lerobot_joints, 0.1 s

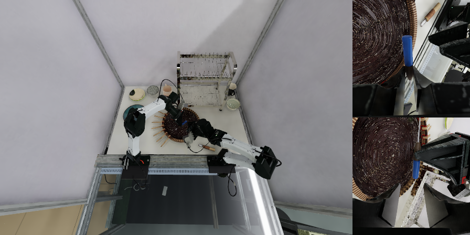R joints 49 55 30 -11 -8 -86, 216 -78 155, 43 70 -57, 44 39 81, 44. L joints -37 114 91 -55 44 0, 238 -17 136, -29 -66 -70, -55 -48 68, 13. Camera -190 -4 979, 50 2 -87, 1 -100 -2
{"right_j1.pos": 48.8, "right_j2.pos": 54.7, "right_j3.pos": 30.0, "right_j4.pos": -10.7, "right_j5.pos": -7.5, "right_j6.pos": -85.7, "right_grip.pos": 49, "left_j1.pos": -36.7, "left_j2.pos": 114.3, "left_j3.pos": 91.3, "left_j4.pos": -54.6, "left_j5.pos": 44.3, "left_j6.pos": 0.0, "left_grip.pos": 15}

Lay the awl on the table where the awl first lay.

{"right_j1.pos": 49.6, "right_j2.pos": 54.3, "right_j3.pos": 29.7, "right_j4.pos": -7.9, "right_j5.pos": -5.6, "right_j6.pos": -84.7, "right_grip.pos": 48, "left_j1.pos": -36.7, "left_j2.pos": 113.7, "left_j3.pos": 91.2, "left_j4.pos": -54.7, "left_j5.pos": 44.0, "left_j6.pos": 0.1, "left_grip.pos": 0}
